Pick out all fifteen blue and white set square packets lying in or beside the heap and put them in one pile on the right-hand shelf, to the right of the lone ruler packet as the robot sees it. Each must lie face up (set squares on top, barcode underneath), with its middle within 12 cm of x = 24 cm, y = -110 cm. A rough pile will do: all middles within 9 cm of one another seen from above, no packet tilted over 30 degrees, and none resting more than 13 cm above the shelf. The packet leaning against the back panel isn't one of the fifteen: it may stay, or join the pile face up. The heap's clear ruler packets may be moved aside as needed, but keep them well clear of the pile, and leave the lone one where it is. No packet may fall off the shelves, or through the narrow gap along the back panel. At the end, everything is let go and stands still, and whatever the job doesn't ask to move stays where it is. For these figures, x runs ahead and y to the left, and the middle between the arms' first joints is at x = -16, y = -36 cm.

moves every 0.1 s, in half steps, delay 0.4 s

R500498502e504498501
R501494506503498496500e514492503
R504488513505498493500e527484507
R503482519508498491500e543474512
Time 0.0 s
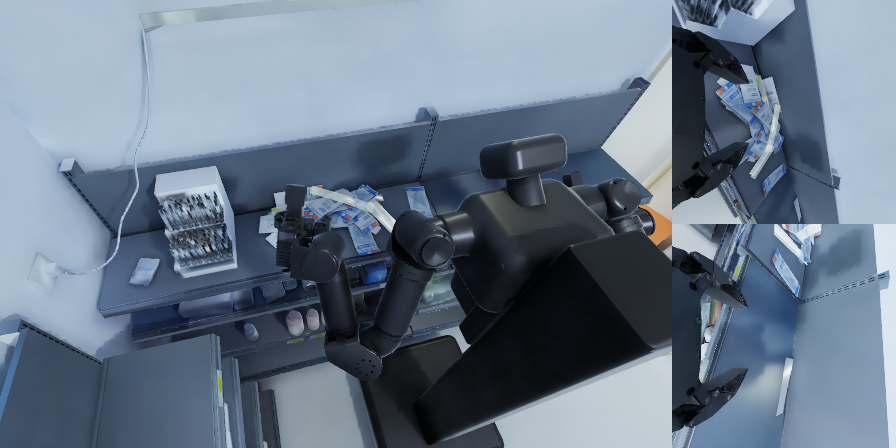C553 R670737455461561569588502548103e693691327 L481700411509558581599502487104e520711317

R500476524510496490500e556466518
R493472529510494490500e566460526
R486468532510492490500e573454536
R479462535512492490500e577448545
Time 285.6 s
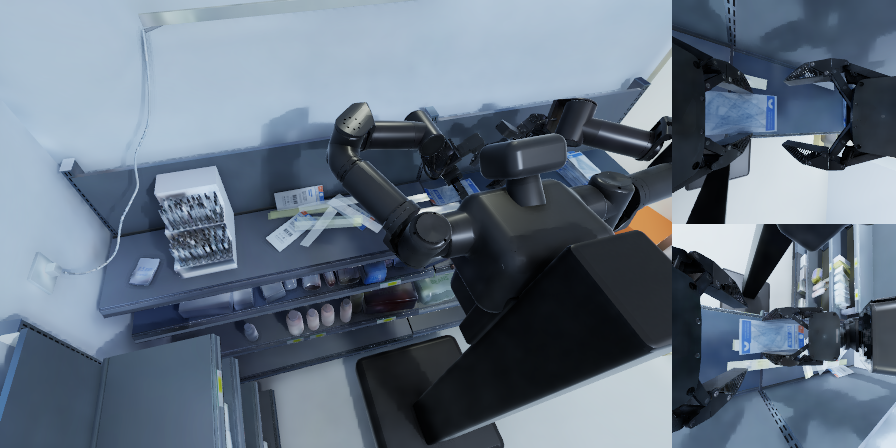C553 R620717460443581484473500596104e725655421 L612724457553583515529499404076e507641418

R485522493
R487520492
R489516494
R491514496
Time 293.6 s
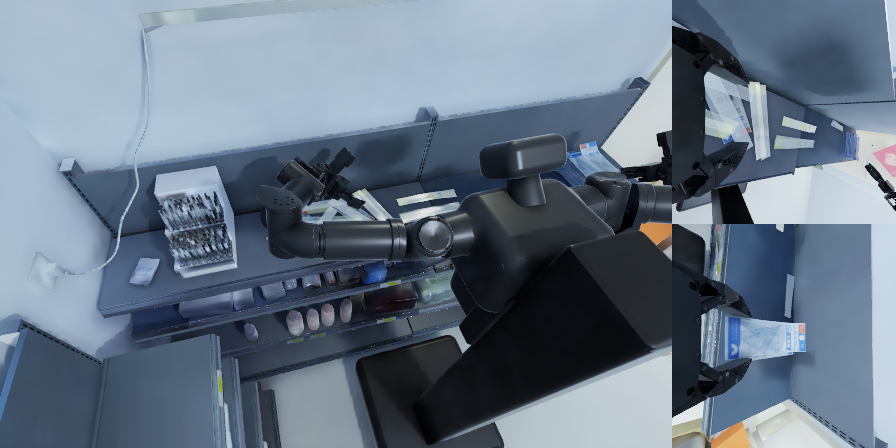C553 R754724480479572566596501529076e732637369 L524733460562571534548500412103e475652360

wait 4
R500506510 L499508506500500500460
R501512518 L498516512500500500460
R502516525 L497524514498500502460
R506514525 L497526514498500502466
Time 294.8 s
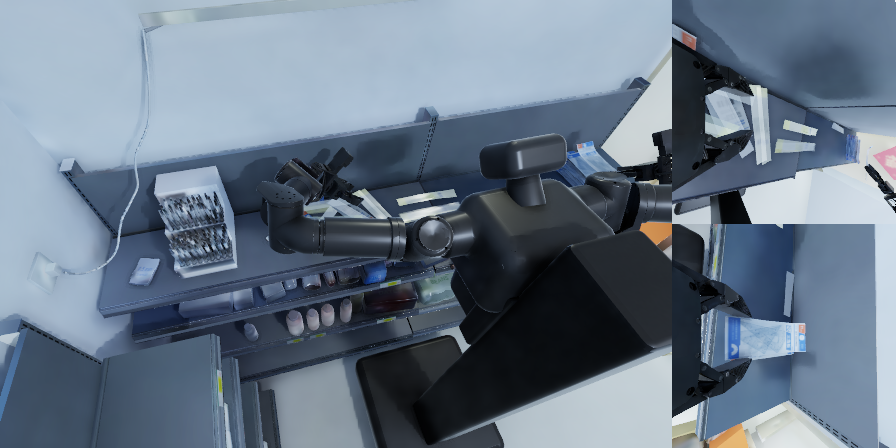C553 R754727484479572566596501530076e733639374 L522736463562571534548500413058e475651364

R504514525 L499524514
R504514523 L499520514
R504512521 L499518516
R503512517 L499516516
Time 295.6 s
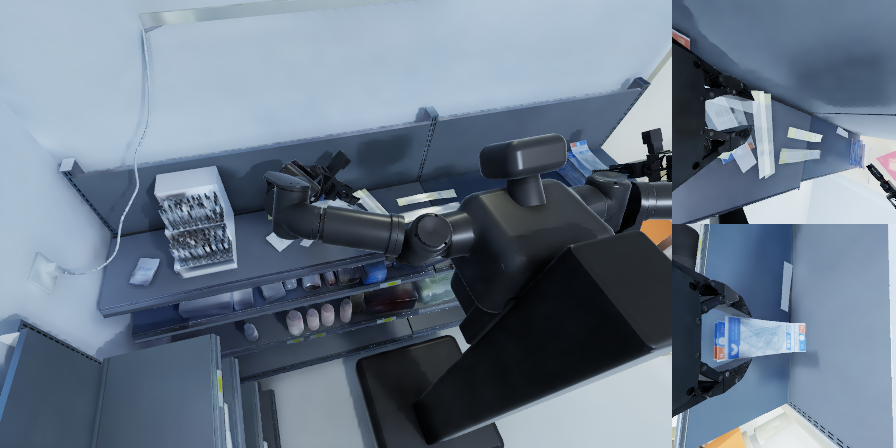C553 R755733493479572566596501529076e735644383 L520744469562571535549500413048e477652375

R503504505 L503508509
R504504503 L503508509
R502506502 L502508511
R502504502 L503506509
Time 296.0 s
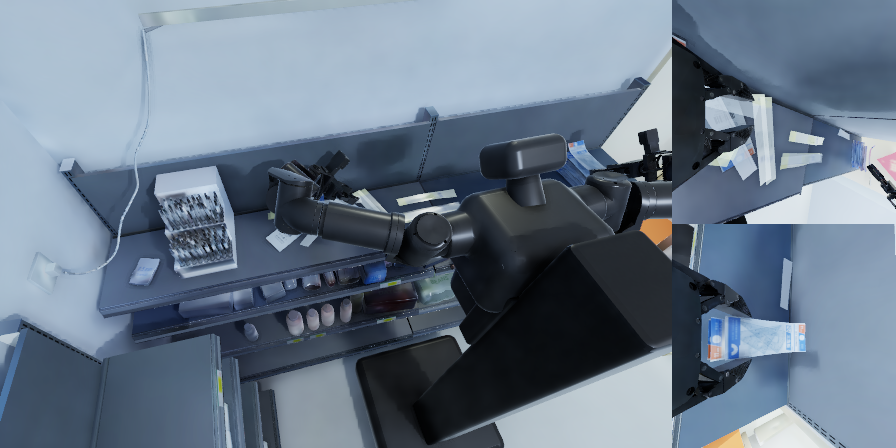C553 R755735495479572566596501529076e735646385 L520746471561571535549500413048e477653378

R502504502 L504506509
R502502502 L505506507
R502502502 L503506507
R502502502 L503504507
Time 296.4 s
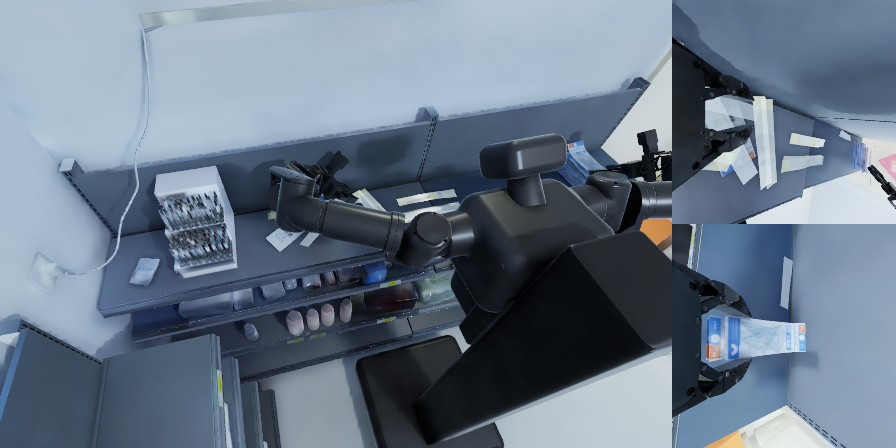C553 R755736495479572566596501529076e735646386 L519748473561571535549500413048e478653380

R502502502 L505504507
R502502502 L505504505
L503504505
L504502503
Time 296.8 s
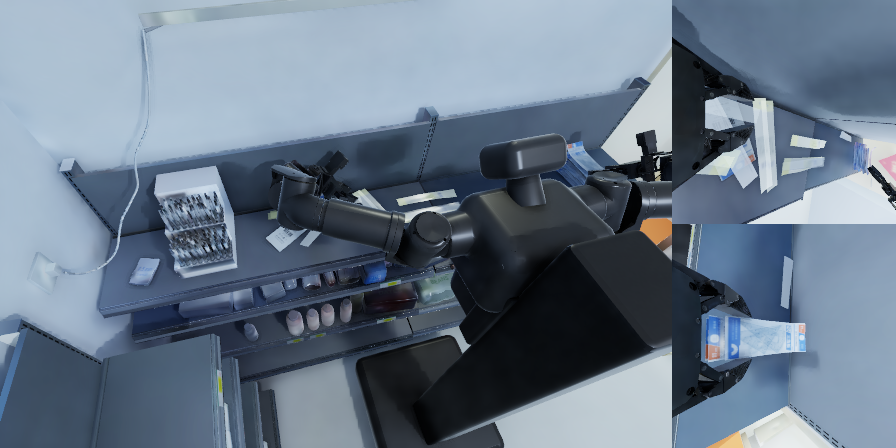C553 R755737495479572566596501529076e735646386 L519749474561571535549500413048e479654381

R504500503 L506502501
R504502503 L506502501
R502504500 L506504501
L506504503
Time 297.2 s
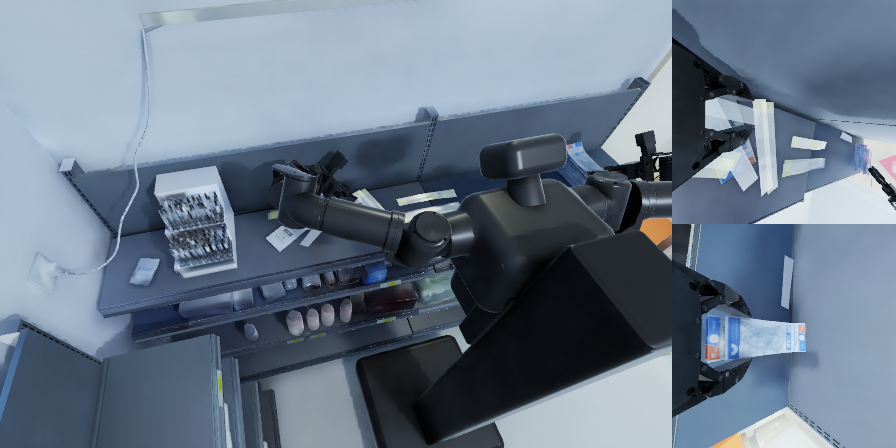C553 R755737495479572566596501529076e735647387 L519749475561571535549500413048e479654382

R500502500 L504504503
R500502500 L504504503
R500504500 L504506503
L506506503
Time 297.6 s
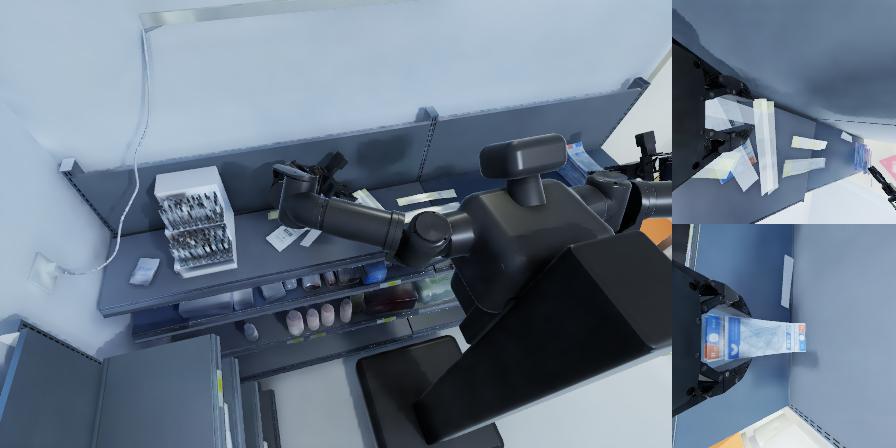C553 R755738496479572566596501529076e735647387 L519750475561571534549500413048e479655383

R502502500 L506504503
L506500503
L504498503
L504498503
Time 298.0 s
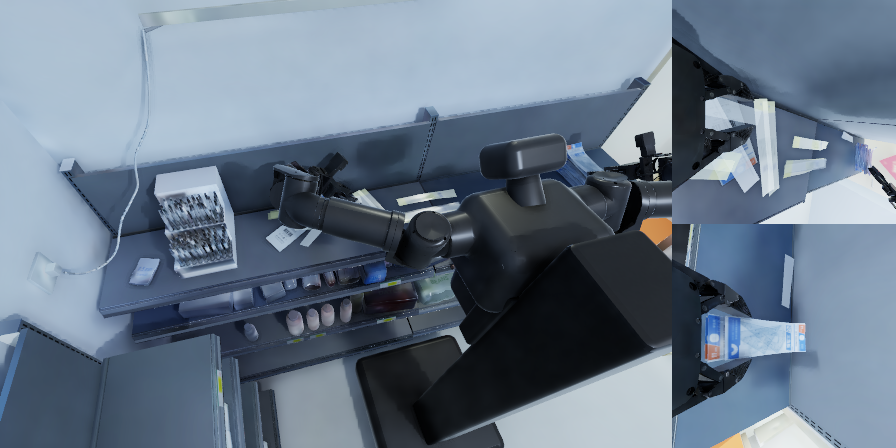C553 R755739495479572566596501529076e735647387 L519751475561571534549500413048e479655383

L504498503
L504500503
hold
hold
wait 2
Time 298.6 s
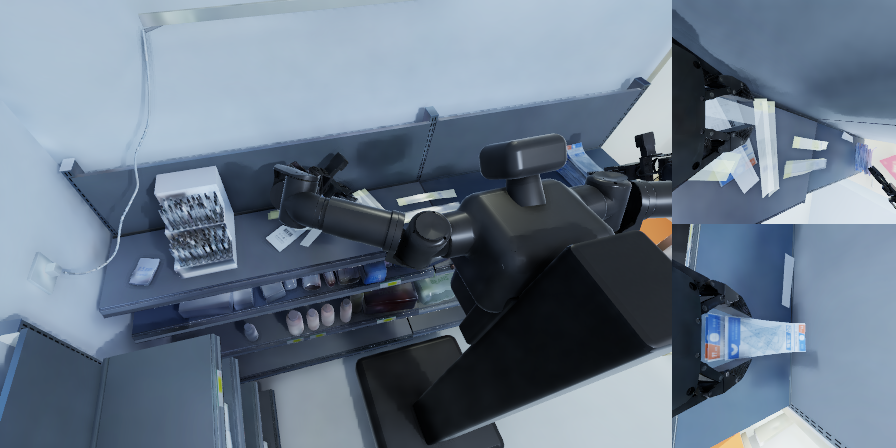C553 R755739495479572566596501529076e735647387 L519751475562571534549500413048e479655384

hold
L500504500
L500506500
L500506500
L500506500
L500506500
L500506498
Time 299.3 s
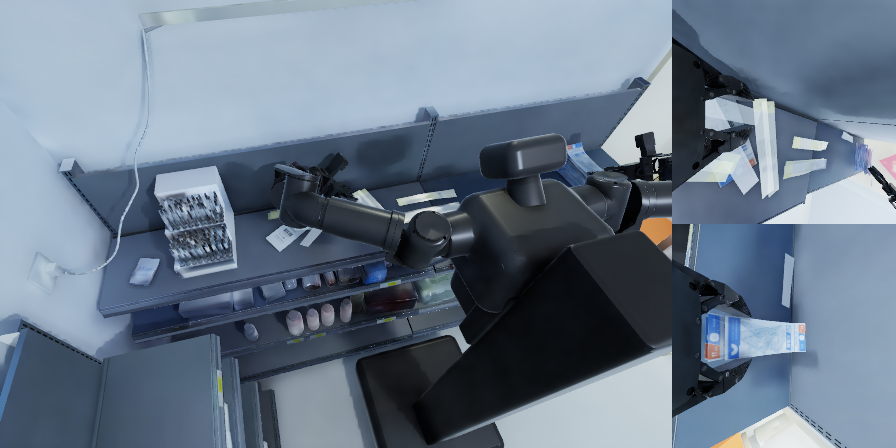C553 R755739496479572566596501529076e735647387 L519752475562571535549500413048e480656384

L500504498
L500504500
L500506500
L500506500
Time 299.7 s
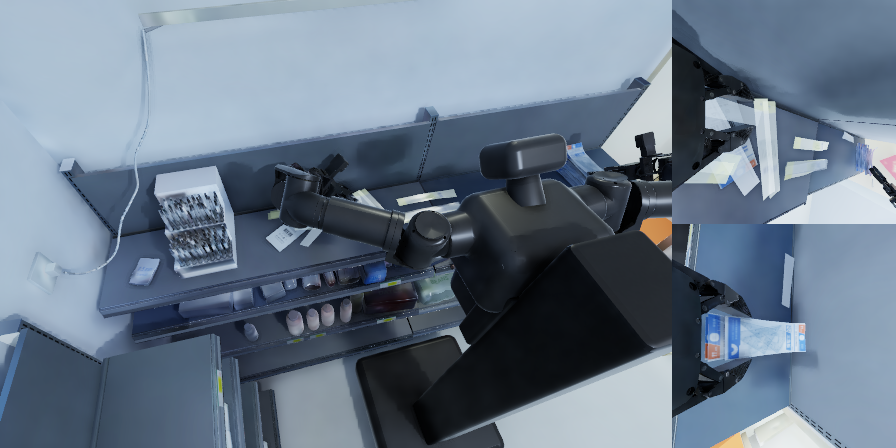C553 R755739496479572566596501529076e735647387 L519753475562571535549500413048e480656384

L500506500
L500506500
L500506498
L500508498
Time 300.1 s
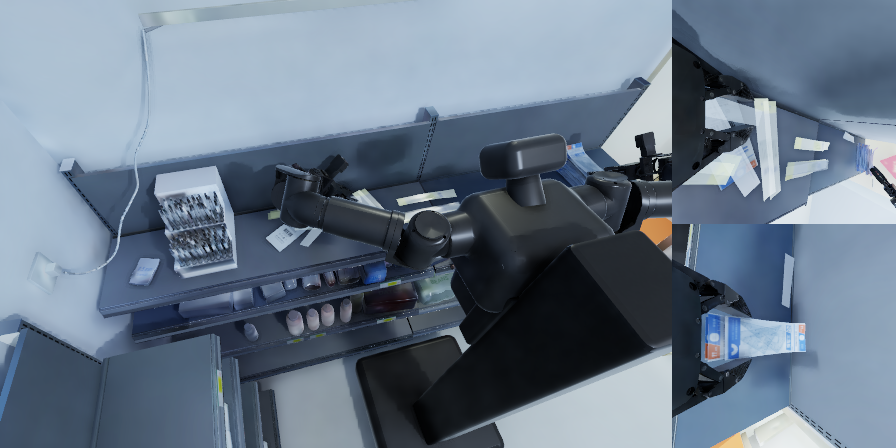C553 R755739495479572566596501529076e735647387 L519754475562571535548500413048e480657385

L500508498
L498508498
L500500500
hold
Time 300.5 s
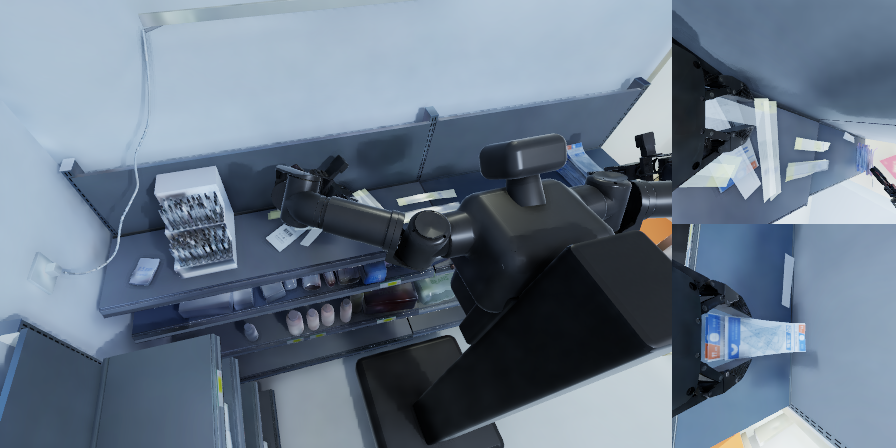C553 R755739495479572566596501529076e735647387 L519754475562570535548501413048e480657385

hold
hold
L503502496500500500495
L505502495500500500495
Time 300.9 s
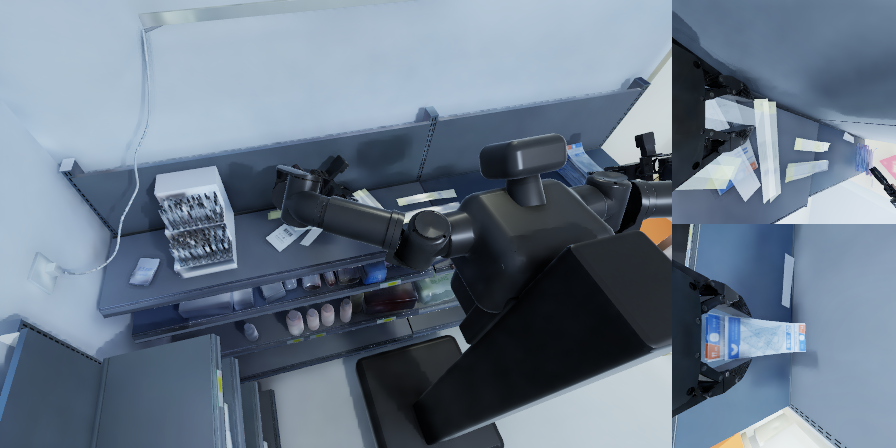C553 R755739495479572566596501529076e735647387 L519754476562571535549501413048e480657385

L505500493500500500492
L501500492500500500494
R500498500500500500528 L499500494500500500476
R500498500500500500528 L499502496500500500478
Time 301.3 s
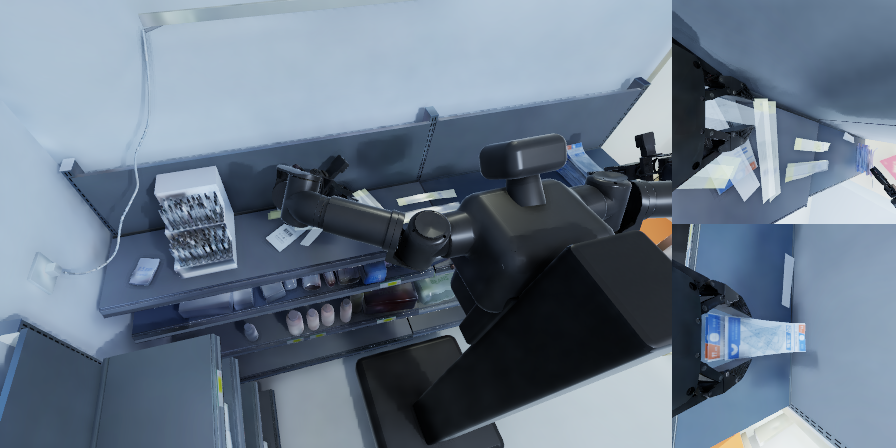C553 R755739495479572566596501529076e735647387 L520754476562570535548501412045e480657385

R500496500500500500523 L496502497500498500480
R500496500500500500511 L496502497500498500481
R500488500 L496492497500500500481
R498480498 L496484497
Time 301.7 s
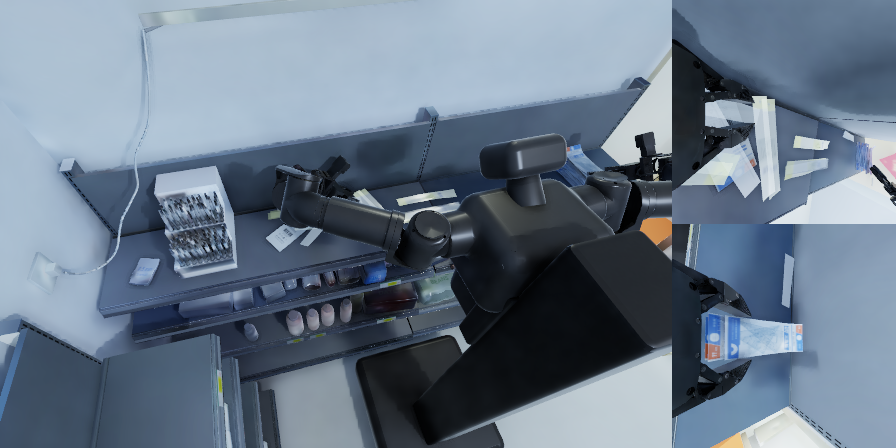C553 R755738496479572566596501529093e735647387 L521754475562570534548501412039e480657385

R499462496 L498464498
R499450494 L501448494
R494434475 L507430475
R488428453 L511420453
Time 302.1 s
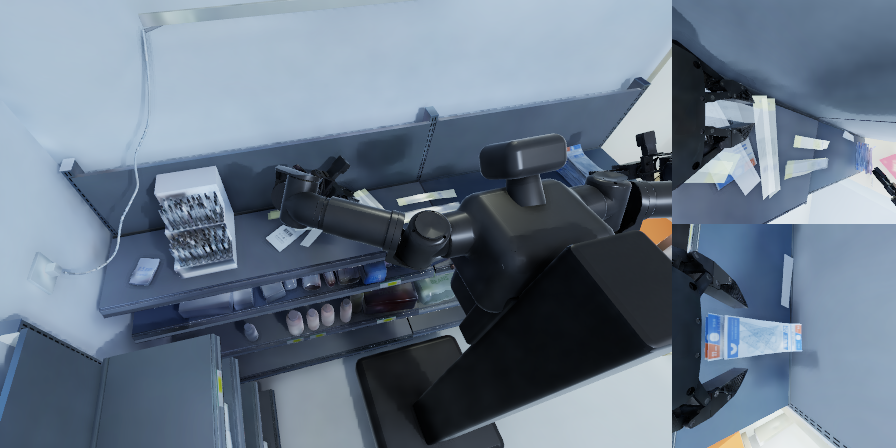C553 R755735495479572566596501529104e735645385 L521752474562571534548500412039e479655382

R487426437 L515416440
R484426432 L517414438
R489456457 L512442466
R497486485 L505468497507498497490
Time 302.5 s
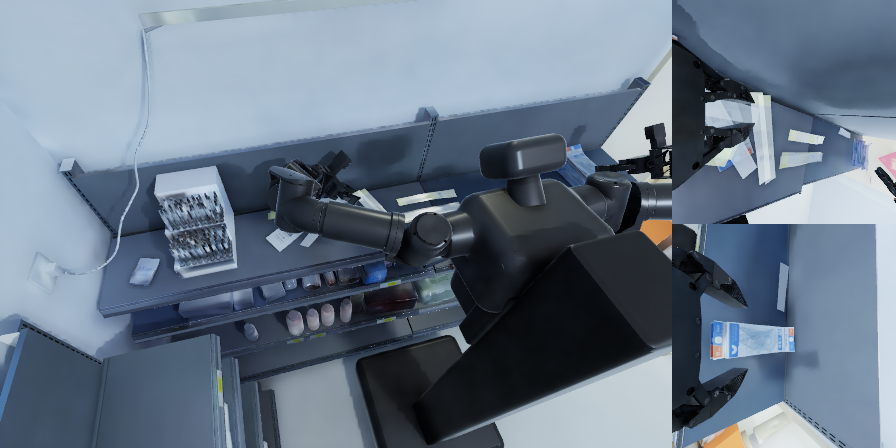C553 R754724490479572566596501529104e734641378 L522743468562572533548499412039e477652373

R494502497 L500492502
hold
hold
hold
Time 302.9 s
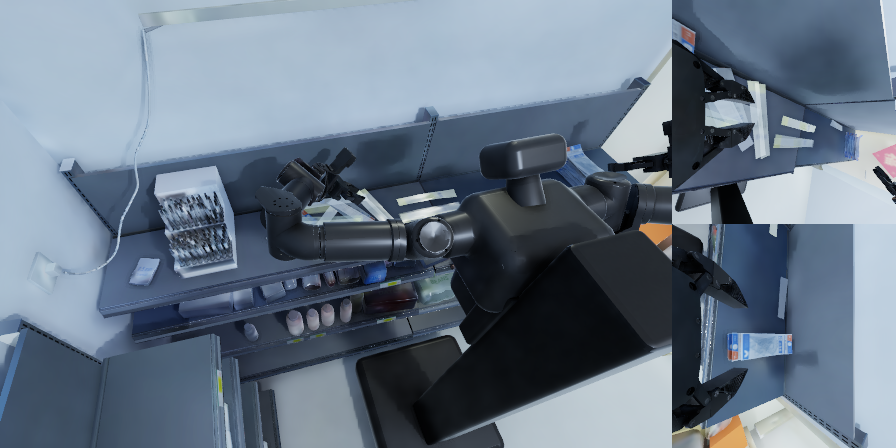C553 R752715482479572566596501529104e731635368 L524732460562570535548501412039e475652359

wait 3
L503500505e501496506
L515496517e502488523
L536492535502502502490e504478545
L558490549504504503490e508470567
L581494557504504501490e515466586
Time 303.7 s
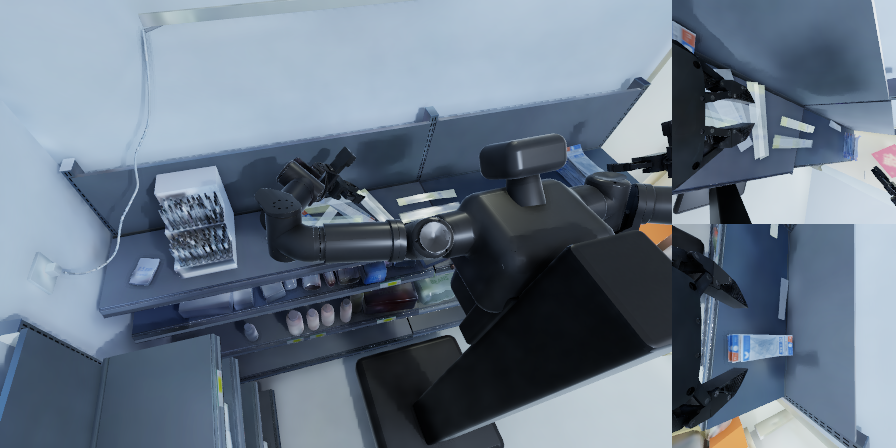C553 R752715482479572566596501529104e731635368 L524732460562570535549501413039e475651360

L602498563504506501490e526464602
L625504561504506503490e538464617
L646510557502506500490e553468623
L663518542500508500490e566476628
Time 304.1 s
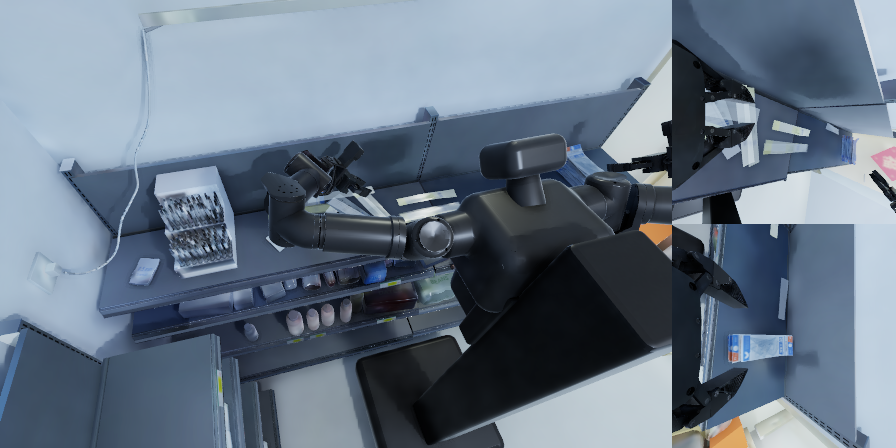C553 R752715482479572566596501529104e731635368 L534730470562569538549503413039e477647371

L673528532498506500490e579486624
L680534515496504499490e590494618
L680540496496504499490e596502609
L672544481494504499490e601508596
